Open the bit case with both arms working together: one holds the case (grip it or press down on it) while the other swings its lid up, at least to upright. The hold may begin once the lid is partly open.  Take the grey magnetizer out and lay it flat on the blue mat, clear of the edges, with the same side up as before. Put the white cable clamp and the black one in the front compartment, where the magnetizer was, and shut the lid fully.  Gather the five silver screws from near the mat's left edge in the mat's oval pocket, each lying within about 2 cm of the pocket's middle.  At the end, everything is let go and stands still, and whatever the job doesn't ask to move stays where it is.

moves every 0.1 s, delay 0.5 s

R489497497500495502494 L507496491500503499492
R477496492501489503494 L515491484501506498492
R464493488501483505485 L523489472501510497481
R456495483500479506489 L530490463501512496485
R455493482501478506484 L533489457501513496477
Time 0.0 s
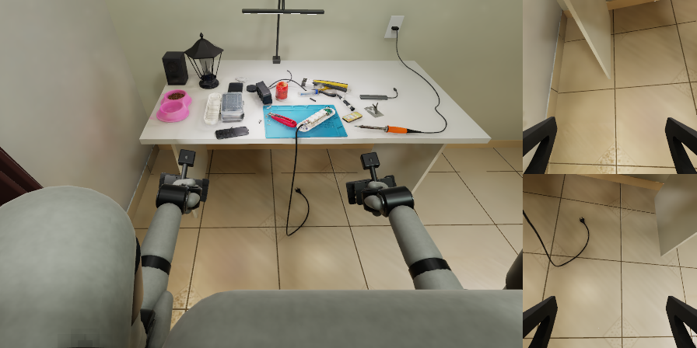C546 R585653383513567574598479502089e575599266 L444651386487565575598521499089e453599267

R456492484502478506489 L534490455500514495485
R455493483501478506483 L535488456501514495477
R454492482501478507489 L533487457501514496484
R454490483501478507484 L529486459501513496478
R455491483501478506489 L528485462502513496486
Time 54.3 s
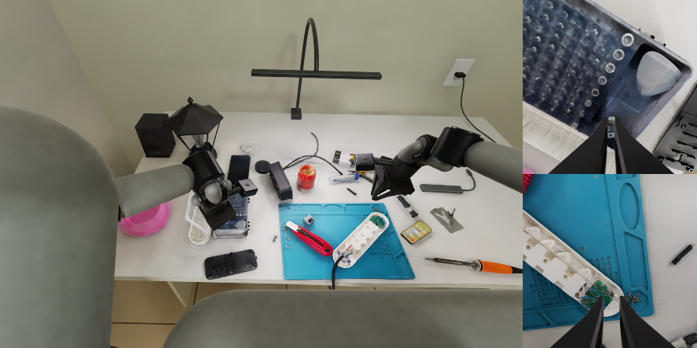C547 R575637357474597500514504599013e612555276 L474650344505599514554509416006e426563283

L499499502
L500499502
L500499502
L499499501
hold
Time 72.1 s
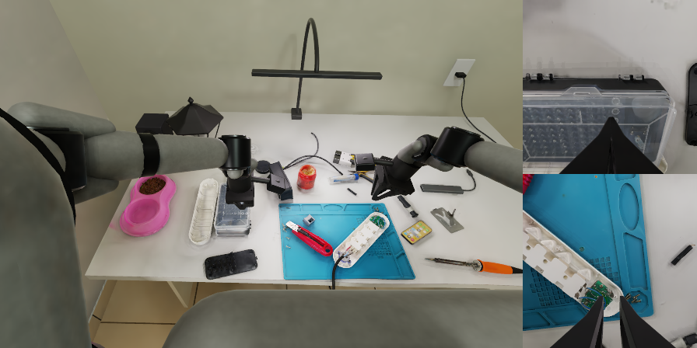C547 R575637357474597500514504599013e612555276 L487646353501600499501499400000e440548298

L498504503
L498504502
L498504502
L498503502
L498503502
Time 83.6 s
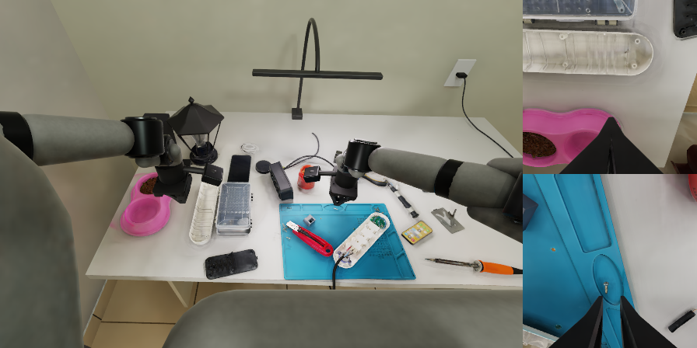C547 R556653365500600501525499597014e589563296 L451630347500600500502500400000e422529280

R453504469498507501500
R453501470499507501500
R457500470499507501500
R457500470499507502500
R464499474499506501500
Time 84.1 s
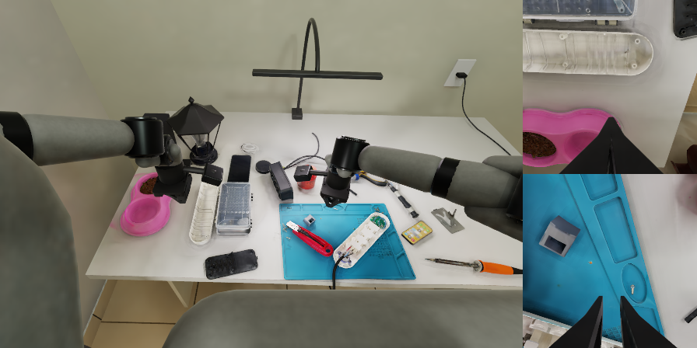C547 R546649358501600502533498594014e588563295 L451630347500600500502500400000e421529280

R469500476499505501500
R483507487500503500500
R497514497
R502517499
R502515499e499496503
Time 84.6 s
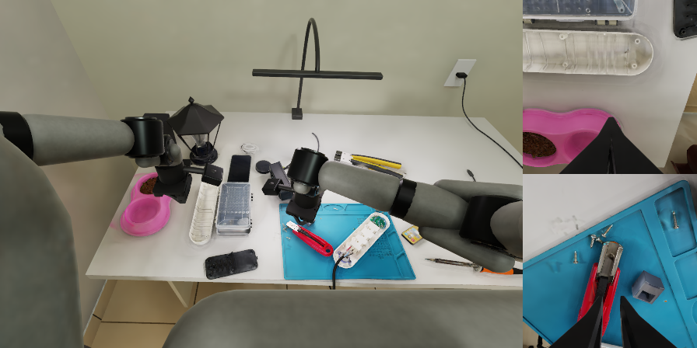C547 R525649344501600501545499589014e579574295 L451630347500600500502500400000e422529280

R501510501e499493505
R502507502
R501502503
hold
hold
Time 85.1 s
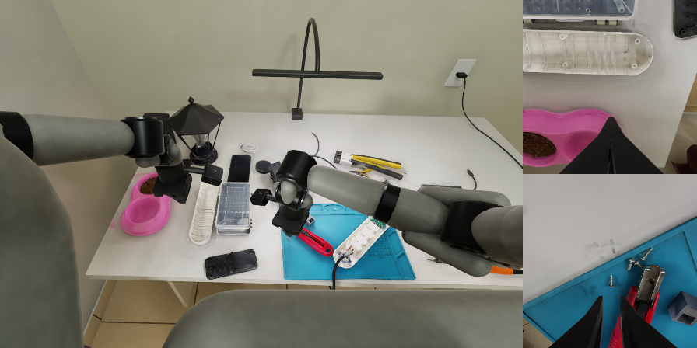C547 R519654339500600500548500588014e575577295 L451630347500600500502500400000e422529280

hold
R500503499
R500506499
R499507498
R499506498
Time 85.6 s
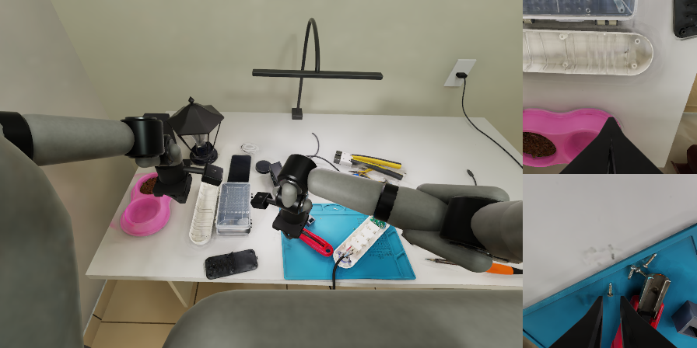C547 R520656339500600500548500588014e574576296 L451630347500600500502500400000e422529280

R499506498e499495503
R500506498e499493504
R501503500
R499500502
R499501501
R500502500500500501486
R500501500500500500486e500495502
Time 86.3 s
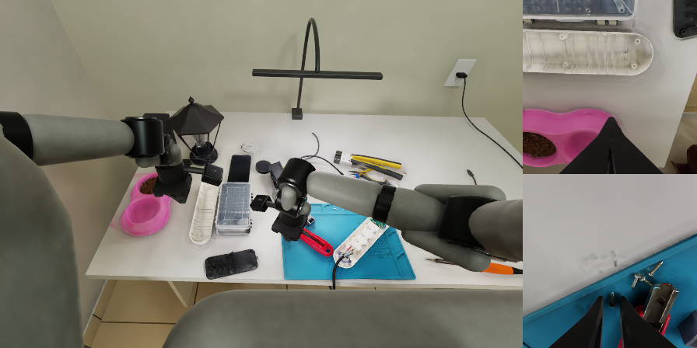C547 R519660339500600500548500588014e574576296 L451630347500600500502500400000e422529280

Re500495503
R502500500
hold
hold
hold
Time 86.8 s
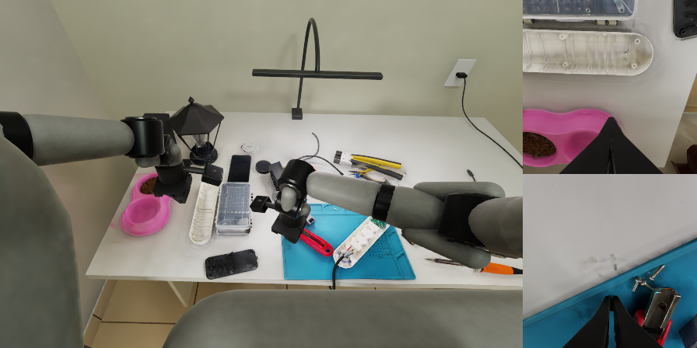C547 R519660339500600500548500588004e573575297 L451630347500600500502500400000e422529280

hold
hold
hold
hold
R502497501
R502493502
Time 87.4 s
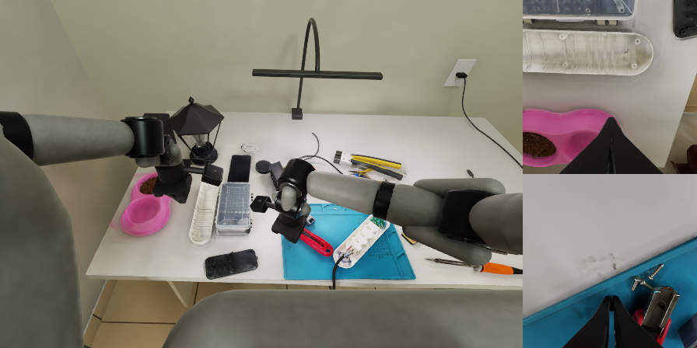C547 R519660339500600501548499588004e573574298 L451630347500600500502500400000e422529280

R502488503
R503485502
R504480503e507484505
R504475504e507481507
R515475513501498500497
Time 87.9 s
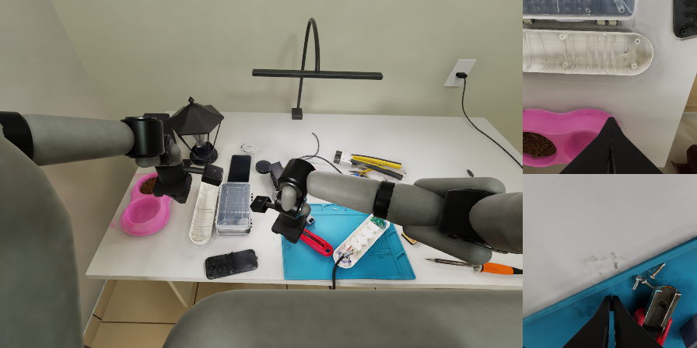C547 R519659339500600500548500588004e573573298 L451630347500600500502500400000e422529280

R526479515500496500497
R540488523501495499497
R546496530502494499497
R547500530501493499497
R548500531501493498497
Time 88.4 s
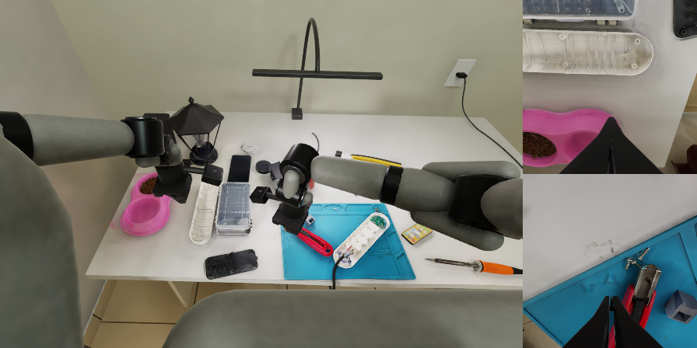C547 R519650340499600500547501588004e576567300 L451630347500600500502500400000e422529280

R545499530501493499497
R543500529501494499497
R538505525500494499497
R531509520500494499497
R517512509500496499497
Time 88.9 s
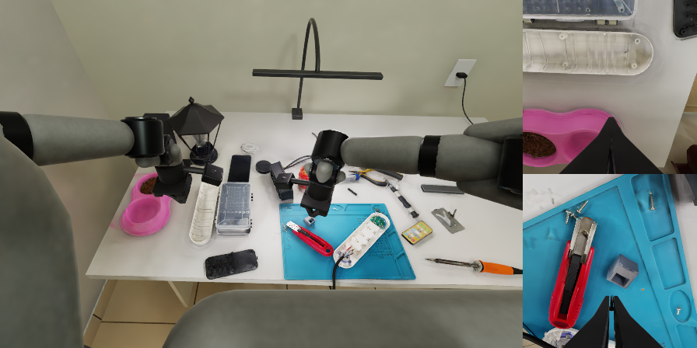C547 R537647351499600500536501593004e582551302 L451630347500600500502500400000e422529280

R506513502
R497514499
R495513499
R499510501
R500508502
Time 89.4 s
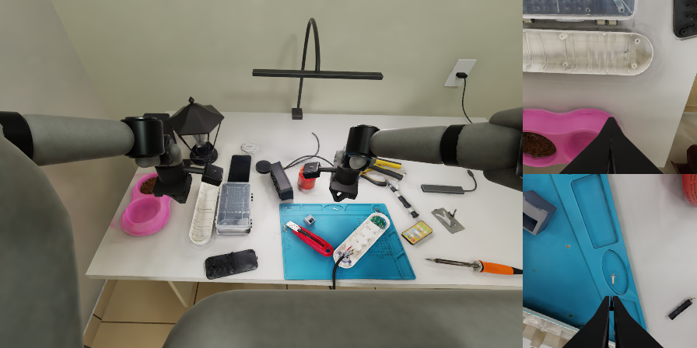C547 R556649364500600501526499596004e584547301 L451630347500600500502500400000e422529280

R498508501
R497507501
R498506501
R500505502
R499503502
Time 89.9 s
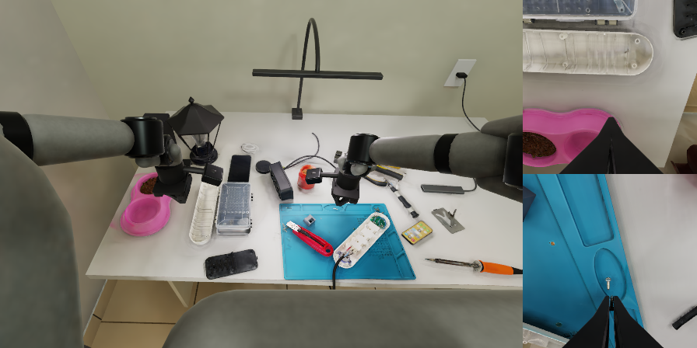C547 R558655364501600501526499597004e582550302 L451630347500600500502500400000e422529280

R498502500
R497501500
R497500500
R497500500
R497500500
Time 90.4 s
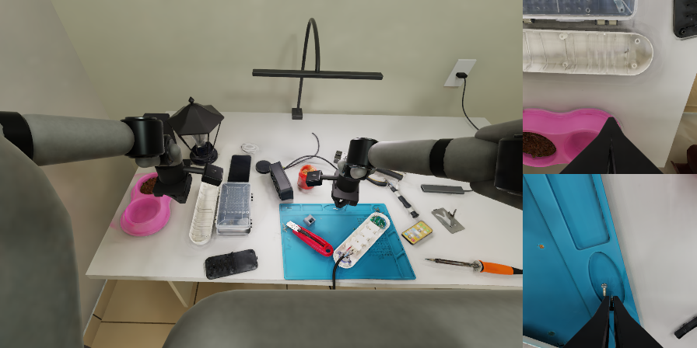C547 R558658365501600501526499597004e581552302 L451630347500600500502500400000e422529280

hold
hold
hold
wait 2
R500500500500500500514
R500500500499500500507
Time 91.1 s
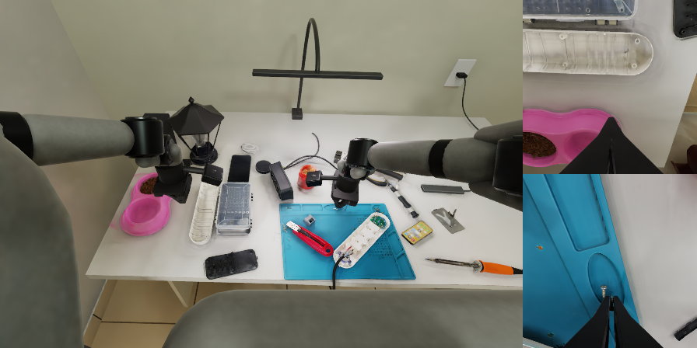C547 R558658365501600501525499597004e581552302 L451630347500600500502500400000e422529280

hold
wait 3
R503498501
R504496502
R504495501
R502493501
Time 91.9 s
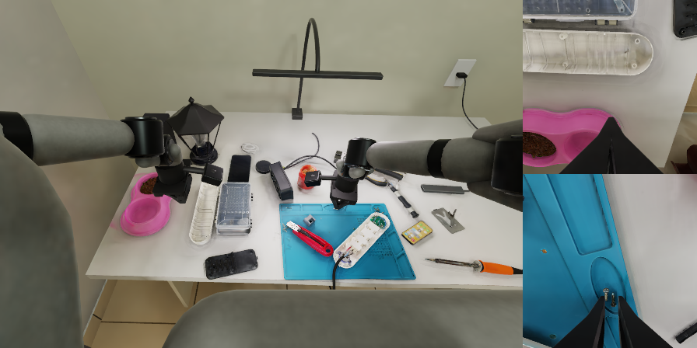C547 R557658365500600500525500597011e581552302 L451630347500600500502500400000e422529280

R504491501
R504491500
R506489500
R506488499
R501486497
R496485495
R481491488500506500500
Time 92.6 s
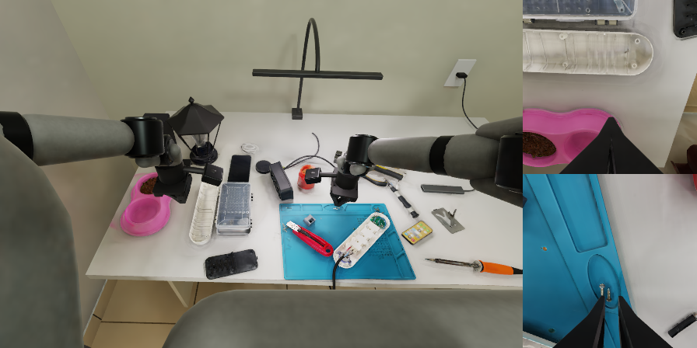C547 R557656366500600501524499597011e581551302 L451630347500600500502500400000e422529280

R470497481500511500500
R461501477499511501500
R457503476499511501500
R455503475499511501500
R456504474499511501500
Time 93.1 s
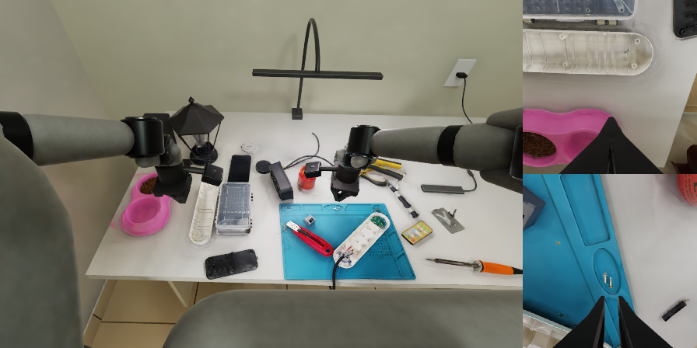C547 R555649365500600501526499597011e582548302 L451630347500600500502500400000e422529280

R458505472499510501500
R459505471498510501500
R463503472498510501500
R466500475498509501500
R478508482498505501500
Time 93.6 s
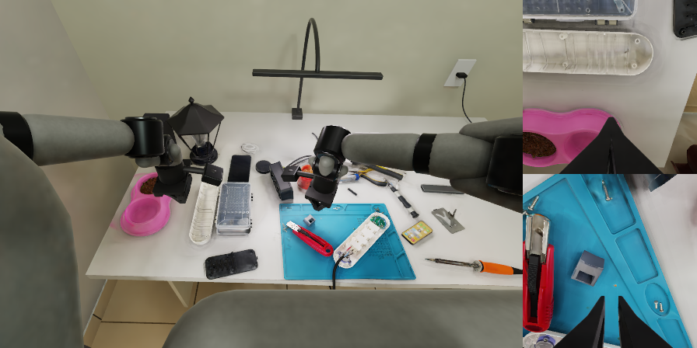C547 R537649355501600502546498589011e579555302 L451630347500600500502500400000e422529280

R487516488
R497517495
R500513499
R500510499
R500508500e497492505
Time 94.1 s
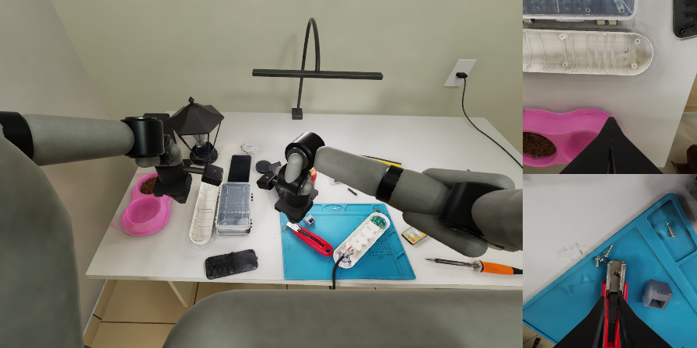C547 R520649345500600502561498579011e574573299 L451630347500600500502500400000e422529280

R500504501e498492505
hold
R499497501
R499498500
hold
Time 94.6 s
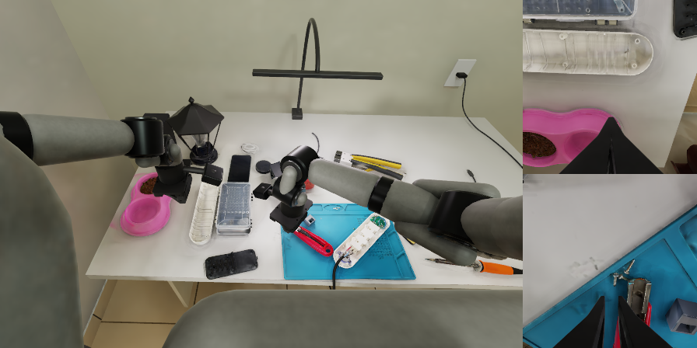C547 R519656343499600500562500579011e571576298 L451630347500600500502500400000e422529280

R500502501
R500505501
R499505500
R499505499
R498505499
R499505498
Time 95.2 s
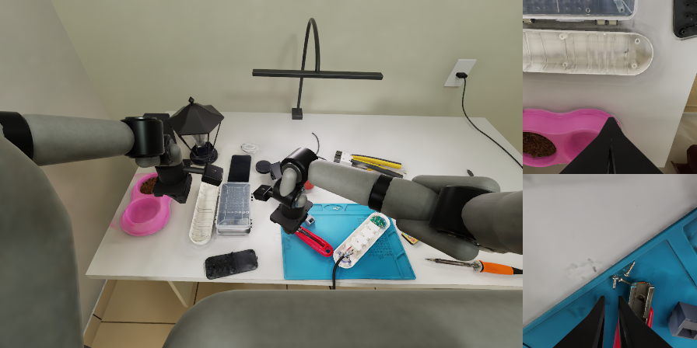C547 R519657343500600500561500579011e571574299 L451630347500600500502500400000e422529280

R499505498e497495503
R499505498e497495503
R500503499
hold
R500501498
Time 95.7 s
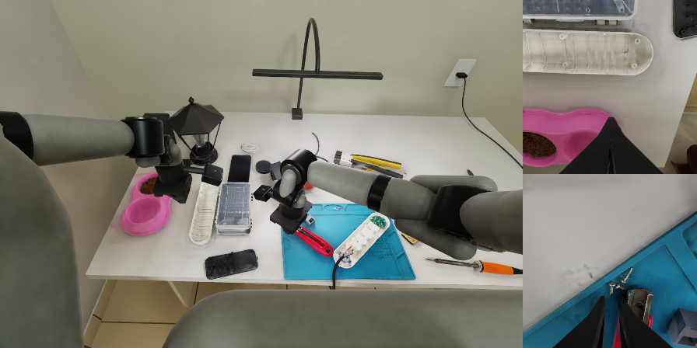C547 R519659344499600500562500579011e570574299 L451630347500600500502500400000e422529280

R500501498
R500501498
R500502498
hold
hold
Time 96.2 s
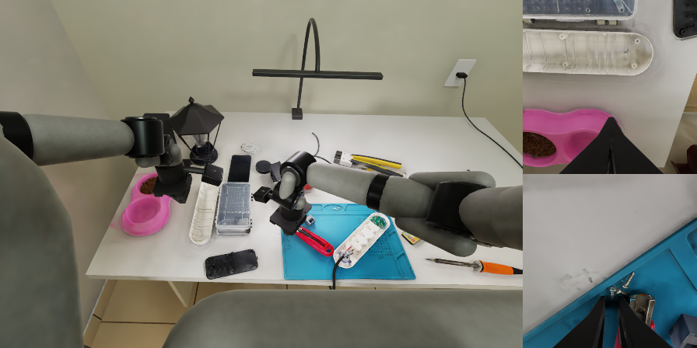C547 R519660344499600500562500579011e570573300 L451630347500600500502500400000e422529280

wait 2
R499500501
R498500501
R498500500500499500489
R498500501500500500489
R500500502
R500500502
R500500503
R500500503
R500500502
R500500503
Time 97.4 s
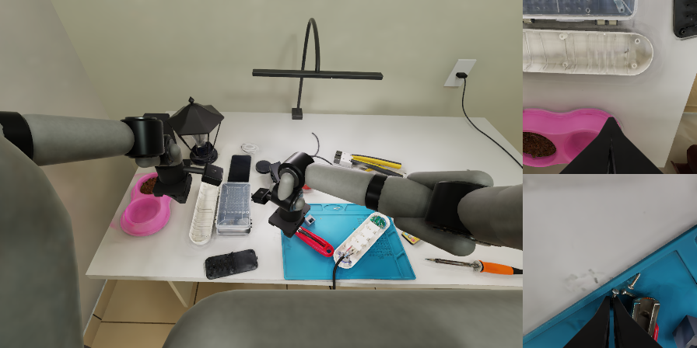C547 R518660343500600500561500580003e569573300 L451630347500600500502500400000e422529280

R500500503
R500500502
R500500502
R500500503
R500500503
R500500503
R500500503
R501500502
R501500503
R500500503
R500496502
R501493502
R500487500
R500482497
R502488499
R502497499
R503501498
R503501497
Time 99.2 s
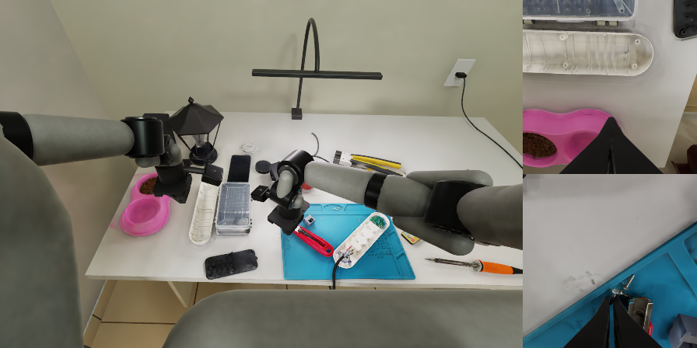C547 R517658344500600501561499579003e569572300 L451630347500600500502500400000e422529280

R503500498
R503500498e501496502
R502501498
hold
hold
hold
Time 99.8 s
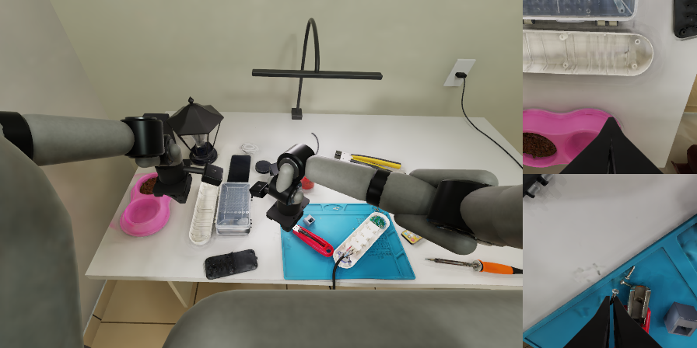C547 R517654344499600501561499579003e570572300 L451630347500600500502500400000e422529280

R501496501
R502492503
R504487504
R503482503
R513482508500496500498e510473508
R522484511500492500498e513459509
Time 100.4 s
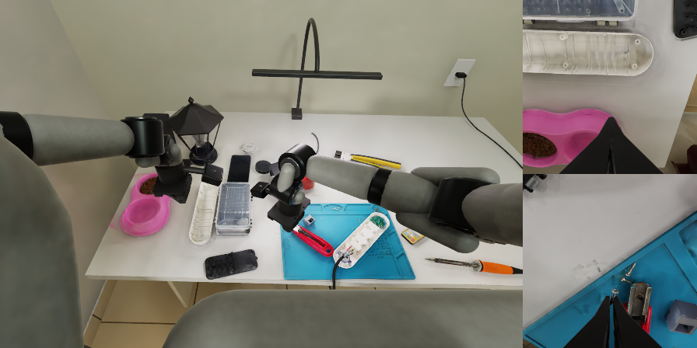C547 R517654344499600500561500579003e571571301 L451630347500600500502500400000e422529280

R534489518500490499498
R541494525502490499498
R543498523501489499498
R543500521500488499498
R542500521500488499498
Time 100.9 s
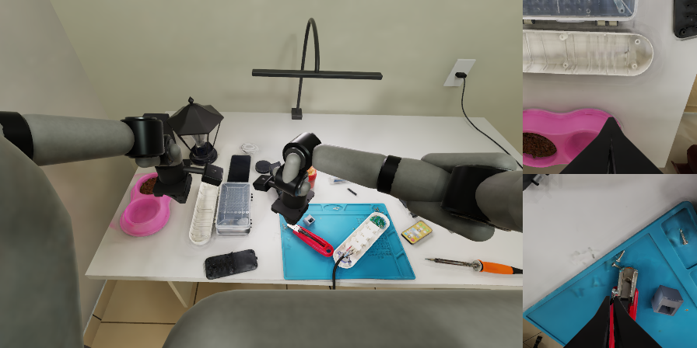C547 R520648345499600499557501582003e573565302 L451630347500600500502500400000e422529280

R540500522501489500498
R533505519501490500498
R528510515500490499498
R513512507499494499498
R503513502
